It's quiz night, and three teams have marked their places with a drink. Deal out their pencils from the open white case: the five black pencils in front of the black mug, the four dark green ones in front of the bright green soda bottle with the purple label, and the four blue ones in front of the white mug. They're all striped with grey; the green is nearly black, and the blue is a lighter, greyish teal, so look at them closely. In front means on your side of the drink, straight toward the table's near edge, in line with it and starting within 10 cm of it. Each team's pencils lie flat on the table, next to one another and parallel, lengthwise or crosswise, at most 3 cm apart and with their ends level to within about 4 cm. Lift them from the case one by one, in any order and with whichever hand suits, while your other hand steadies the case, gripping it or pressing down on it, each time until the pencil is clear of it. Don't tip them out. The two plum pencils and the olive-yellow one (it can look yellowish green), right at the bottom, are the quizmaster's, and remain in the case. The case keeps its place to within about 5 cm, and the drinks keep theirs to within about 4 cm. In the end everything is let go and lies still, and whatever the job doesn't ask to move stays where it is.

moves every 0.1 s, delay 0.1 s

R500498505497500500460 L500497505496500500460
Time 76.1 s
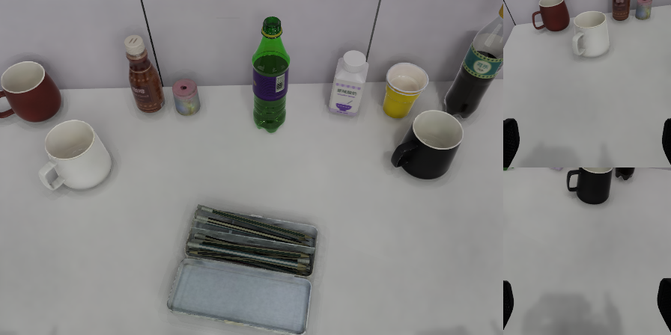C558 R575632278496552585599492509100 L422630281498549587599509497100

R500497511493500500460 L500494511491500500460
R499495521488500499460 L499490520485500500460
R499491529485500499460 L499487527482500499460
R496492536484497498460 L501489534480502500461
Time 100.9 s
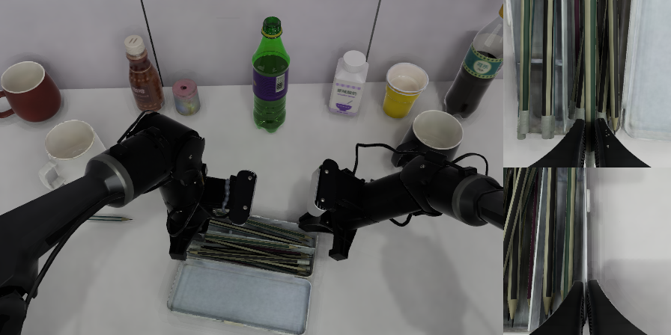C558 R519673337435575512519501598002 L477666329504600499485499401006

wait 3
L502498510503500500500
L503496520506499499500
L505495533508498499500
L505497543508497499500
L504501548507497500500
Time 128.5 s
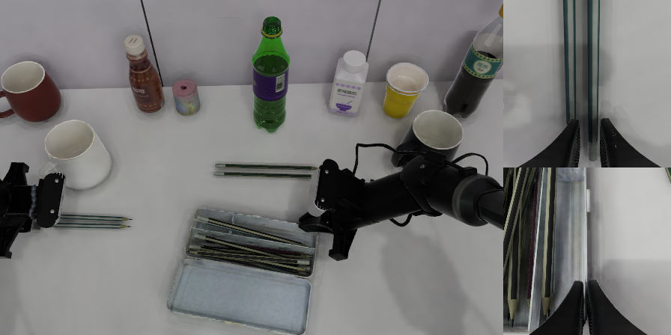C558 R519673337435575512519501598002 L407676340500597523497523403013

L500504498
L500502499
hold
hold
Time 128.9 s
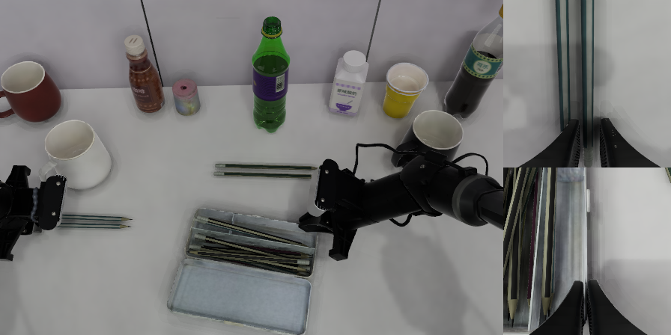C558 R519673337435575512519501598002 L407678340500598522497522402013

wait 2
R500500500500500500514 L501491498
R500500500500500500511 L502482495
R500499502500500500505 L514476494
R499496505 L524472494
R504488504 L534474496
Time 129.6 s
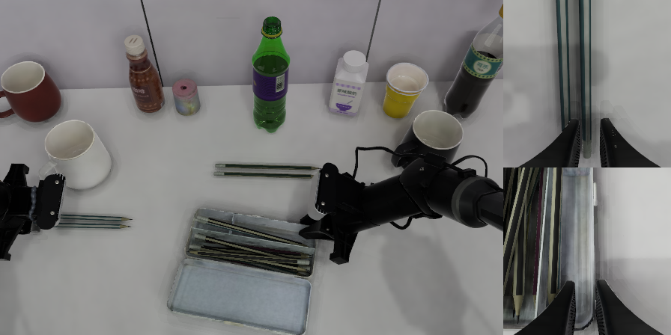C558 R519674335435575510519502598013 L409674339500598522497522402013

R508480503 L537476496
R503469503502500499500 L539478498500499497500
R495460505 L539480500499500494500
R486465502502500494500 L540483503498502491500
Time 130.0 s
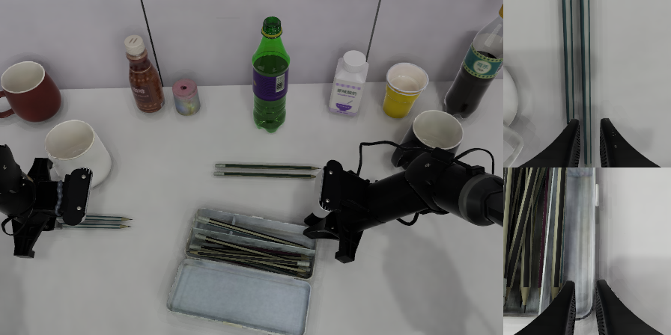C558 R520670335436576509518504598013 L421668337501598521496521402013

R481475496501499488500 L543485504497503488500
R479485490500498483500 L545488506495504485500
R480490488499498480500 L546493507494505483500
R481492488499498479500 L547495507493506482500
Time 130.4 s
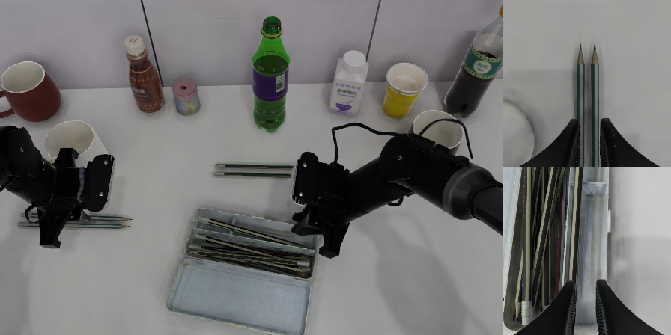C558 R515665332448585506515503599013 L434665339514598517496517402013

R482493488500499478500 L547495507493506481500
R483497488499499478500 L548494507494506481500
R483499487499499478500 L548493506494506481500
R485498489499499481500 L548493506494507481500
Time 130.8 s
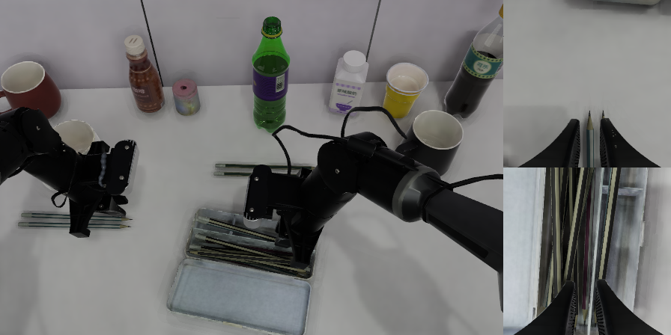C558 R508664326471596502512502599013 L447666341533594508493511401013

R487498491499499483500 L548493506494507481500
R489497494500499488500 L548492506494507480500
R491496497501499492500 L545492506495507481500
R493495500501500496500 L534492504497505485500
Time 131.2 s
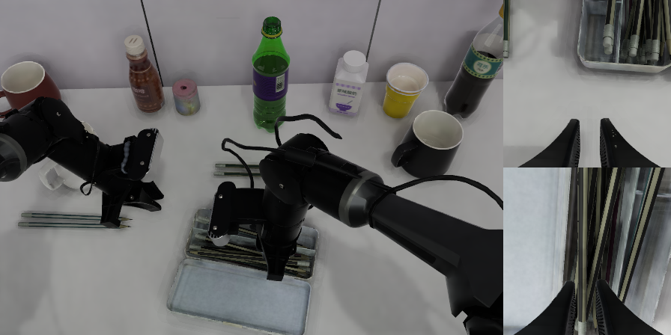C558 R505665322490600498510503599013 L461666343551586499488505401013

R495495502 L528494503498504488500
R496495503 L525495502499504490500
R495495504 L524496502499504490500
R495495504 L522495502499504491500
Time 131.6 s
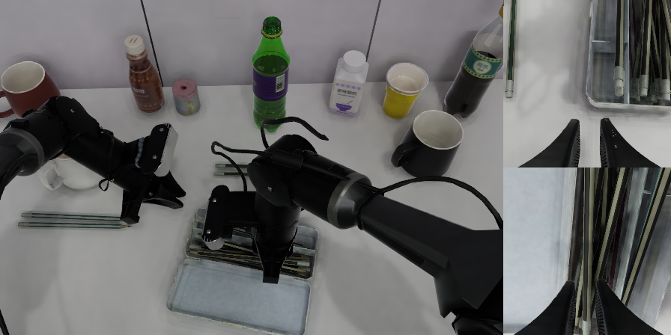C558 R504665321494600497510503599013 L469666345561579494486504401013

R495494504 L517494501499503493500
R496495503 L514496500499502495500
R497497502 L512497500498502497500
R498498501 L512499500498502498500
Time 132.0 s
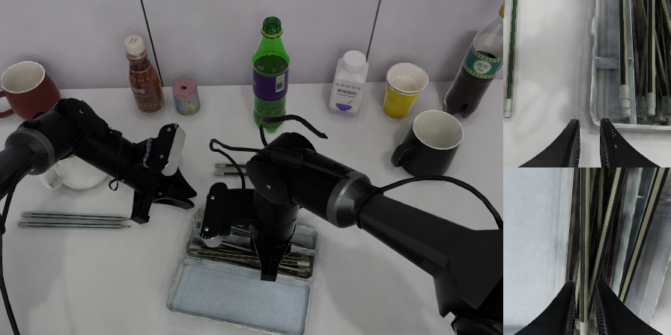C558 R504664322493600499510502599013 L473668345564576492484503401013

L511500499498501498500
L511500499498501498500
L509498500
L507496501
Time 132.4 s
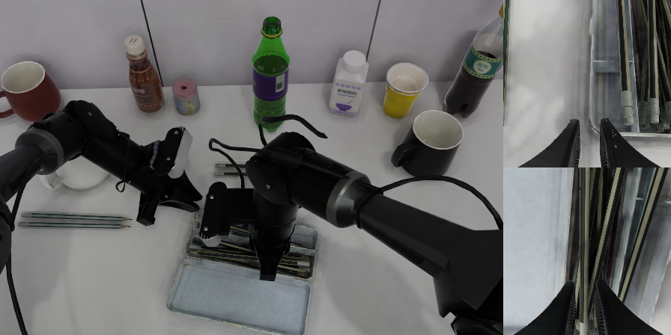C558 R503664322493600499510502599013 L475670345564576490482502402013

L506494501
L506493501
L506493501
L506493501
L504494501
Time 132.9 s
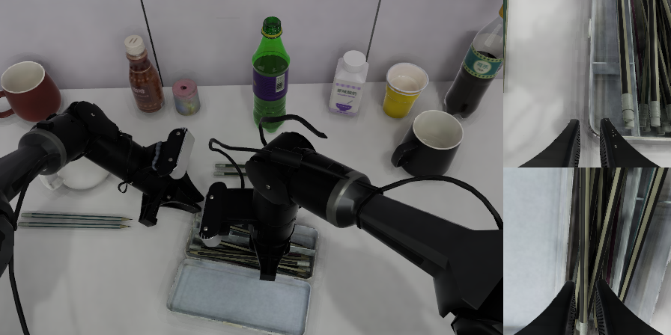C558 R503664322493600499510502599013 L476670345565576489482501402013

L503495501
L501497500
L501498499
hold
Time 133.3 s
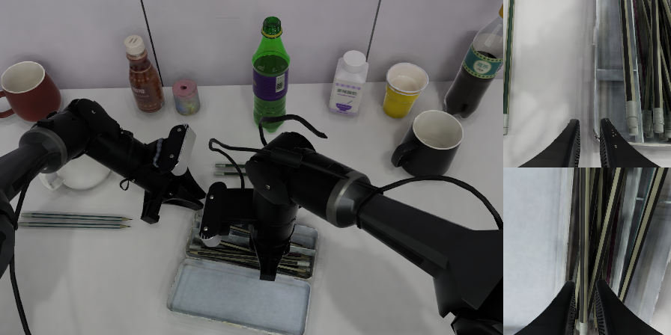C558 R503664322493600499510502599013 L477669345565575490483502402013

hold
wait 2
R501505499500501498500 L502504498499501500500
R501509499500501497500 L505508497498502501500
R501510499500501496500 L505509497498502501500
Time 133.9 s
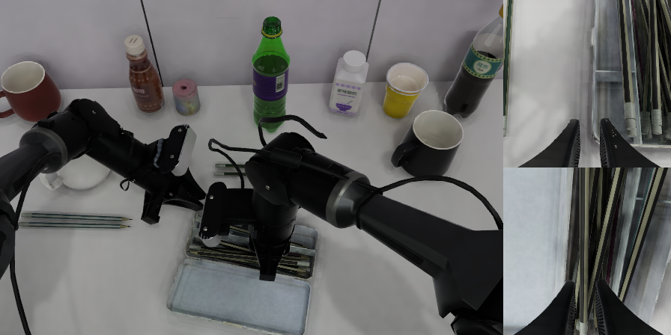C558 R503664322493600499510501599013 L477669345565575489482501402013

R501512498499501497500 L505510497
R501513498 L504510498
R501513499 L504510498499501501500
R502513499 L503510499
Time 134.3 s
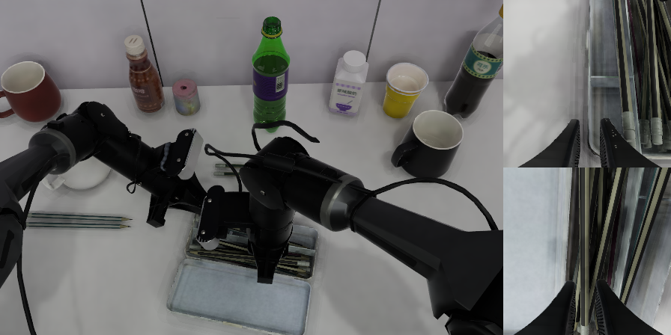C558 R503665322495600500511501599013 L479671343565575486480499402013

R502512498 L503510500
R502511498 L504510501
R502509498 L503508501
R502509498 L501507501
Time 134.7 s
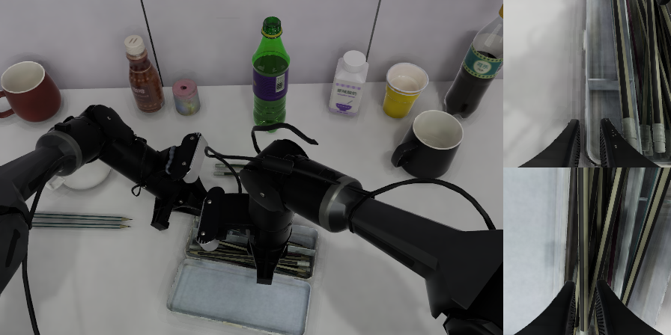C558 R503666322495600500511501599013 L480672343565575485479498402013

R503509498 L500506501
R503508498 L499506501
R502507498 L499505501500500501495
R501504499 L499505501500500501495
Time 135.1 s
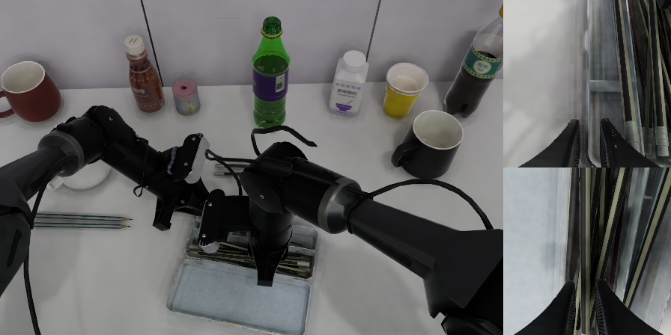C558 R503668322496600499511501599013 L481673343565575485480498402011

L499504500500500501495
L499503500500500501495
hold
hold
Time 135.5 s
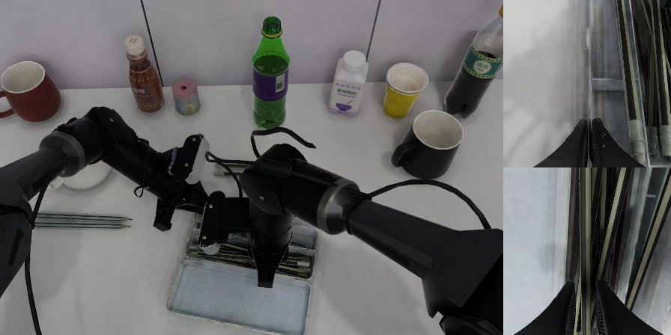C558 R504669321496600499511502599013 L481674343565575486480498402002

hold
L499501500500500500507
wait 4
R500502500
R501504500
R500506500
R500506500
R500506500
R500505500
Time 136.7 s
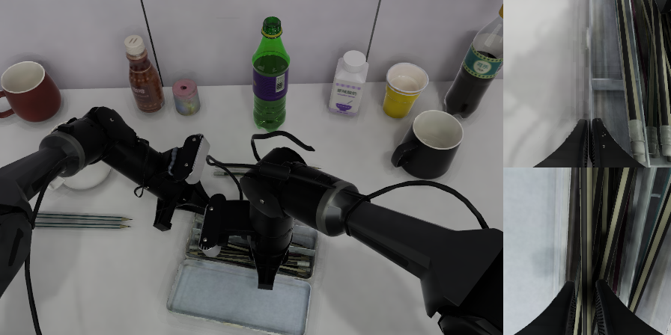C558 R504670321496600499512502599013 L481674343565575486480498402002

R500503501
hold
hold
hold
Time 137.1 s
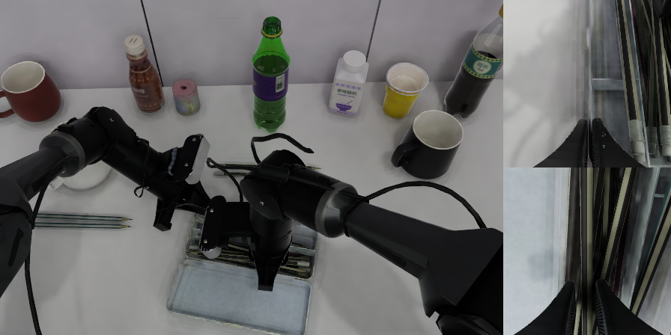C558 R504671321496600499512502599013 L481674343565575486480498402002

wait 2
R500499500
R500499500500499499495
R500499500500499499495
R500499500500500499495
R500498501500500500495
R499498501500500500495
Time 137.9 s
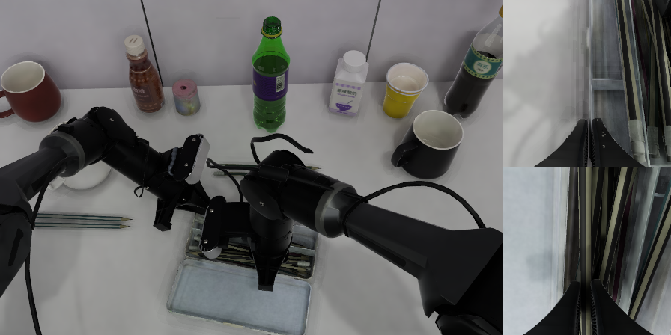C558 R504671321497600499511502599006 L481674343565575486480498402002

hold
hold
R500498499500500500506
R500497499
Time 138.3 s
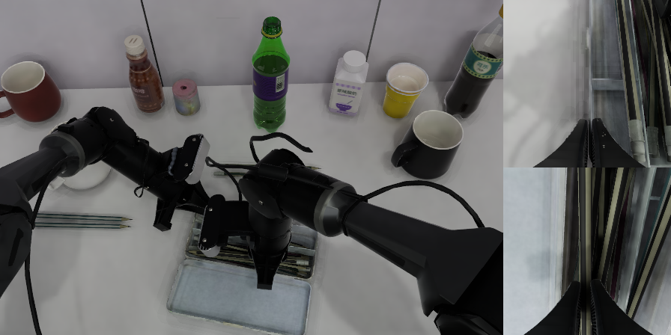C558 R503671322496600499511501599006 L481674343565575486480498402002

R502494499
R503491499
R506488499
R509485500
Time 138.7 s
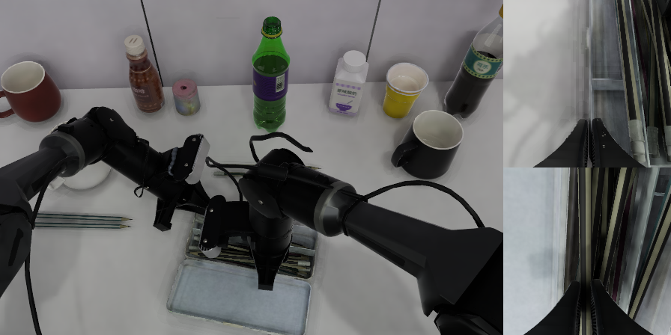C558 R504671321498600498511502599006 L481674343565575486480498402002

R512483499
R515483499
R513489498
R509494498
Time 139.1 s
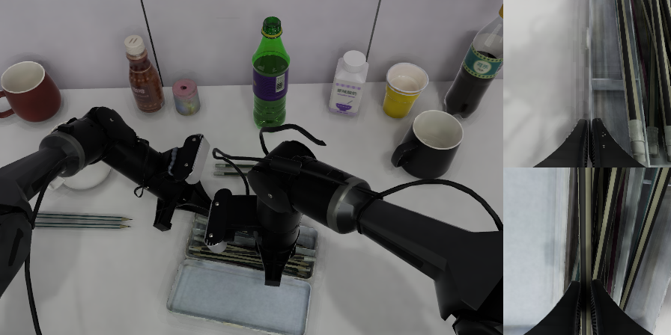C558 R506667321496600499511501599006 L481674343565575486480498402002

R506498498
R505498498
R504498499
R504498499
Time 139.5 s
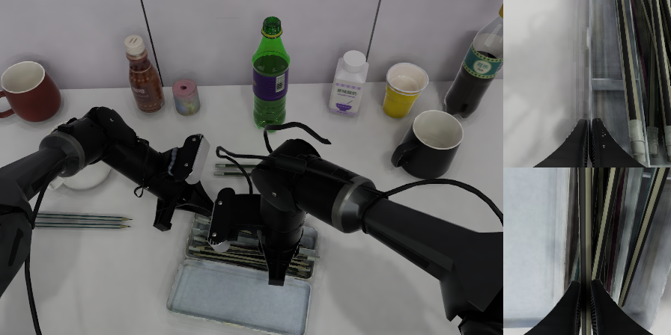C558 R507666321497600499511501599006 L481674343565575486480498402002

R503498499
R502499499
hold
hold
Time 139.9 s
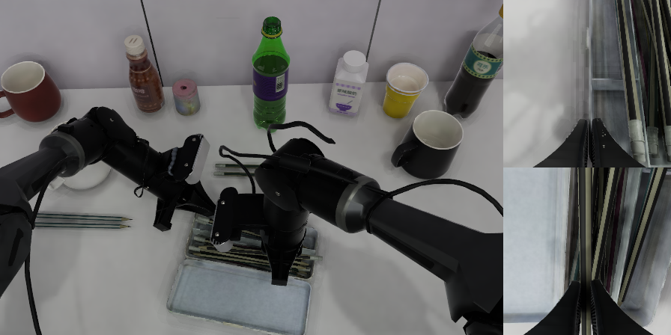C558 R508665321497600499511501599006 L481674343565575486480498402002

hold
R510501503502499500500
R520501507503499500500
R530501513505499500500
R534501517507499500500
